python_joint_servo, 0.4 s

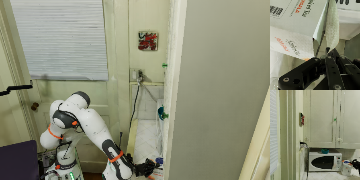R joints 96 -16 -144 -144 119 119 -82, 504 -275 157, 98 10 -17, 16 11 98, 2. Camera -6 -1235 1396, 30 79 -54, 93 -36 0
arm.servo_j([1.682, -0.288, -2.510, -2.513, 2.080, 2.081, -1.428])
arm.gripper.move(0.002)

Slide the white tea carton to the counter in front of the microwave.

arm.servo_j([1.625, -0.150, -2.517, -2.677, 1.982, 1.980, -1.428])
arm.gripper.move(0.000)
